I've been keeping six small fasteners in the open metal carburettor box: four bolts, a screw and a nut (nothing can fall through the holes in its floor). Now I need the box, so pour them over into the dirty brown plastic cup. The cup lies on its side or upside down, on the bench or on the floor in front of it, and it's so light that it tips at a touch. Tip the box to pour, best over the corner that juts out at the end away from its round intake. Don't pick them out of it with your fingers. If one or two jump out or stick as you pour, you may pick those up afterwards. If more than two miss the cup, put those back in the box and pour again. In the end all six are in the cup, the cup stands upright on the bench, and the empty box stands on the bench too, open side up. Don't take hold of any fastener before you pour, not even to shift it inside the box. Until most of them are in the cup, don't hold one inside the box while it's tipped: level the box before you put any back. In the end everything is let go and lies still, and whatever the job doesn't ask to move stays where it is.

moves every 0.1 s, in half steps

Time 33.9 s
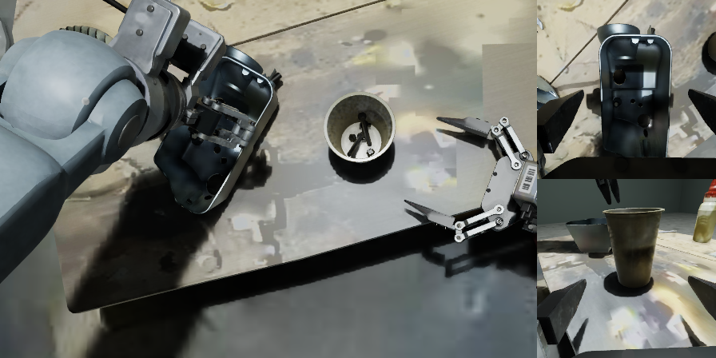C579 R511701282408512538538500593101e593648177 L456688296511597521587501451101e419553219

hold
hold
hold
hold
hold
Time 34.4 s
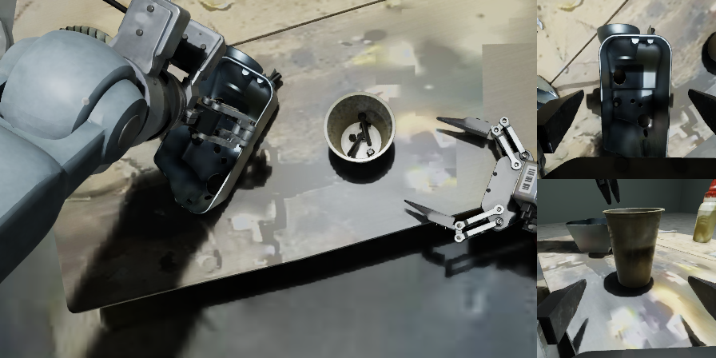C579 R511701282408512538538500593101e593648177 L456688296511597521587501451101e419553219

done
